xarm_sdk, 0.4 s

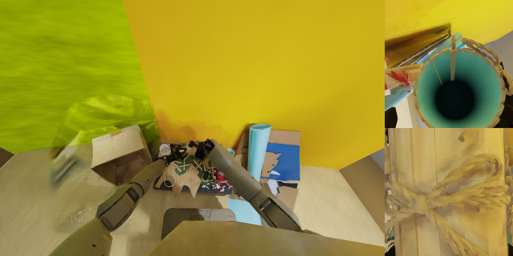R 534 11 214, 21 28 -94, 92 -37 10, 67. L 543 105 208, 38 -91 16, -17 10 98, 89. Base. Camera 157 61 1033, 60 0 -80, 1 -100 1
right.set_servo_cartesian([533.9, 11.3, 214.0, 174.2, -19.8, 69.9])
right.set_gripper_position(635)
left.set_servo_cartesian([543.2, 105.2, 207.7, 80.6, -6.5, 24.0])
left.set_gripper_position(839)
base.move(0.0, 0.0, 0.0)

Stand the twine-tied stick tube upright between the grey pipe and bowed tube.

right.set_servo_cartesian([534.2, 11.2, 214.1, 174.1, -19.8, 69.9])
right.set_gripper_position(568)
left.set_servo_cartesian([552.2, 89.9, 212.3, 80.9, -6.5, 24.0])
